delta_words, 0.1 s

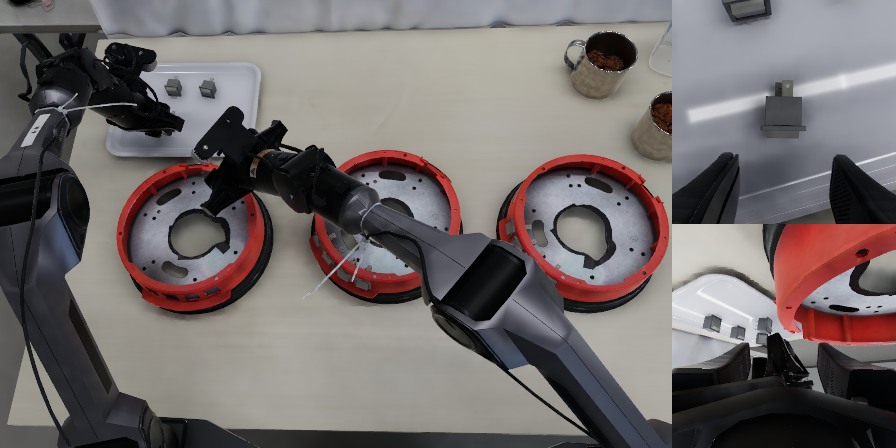R -218 744 415, -64 62 46, -58 0 -81, 55. L -354 797 523, 9 96 28, 94 0 -33, 46. Camera 853, -6 92 39, 100 7 0

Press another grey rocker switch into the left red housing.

R right 0 tipaway 0 open 1 L away 1 tipaway 0 close 1
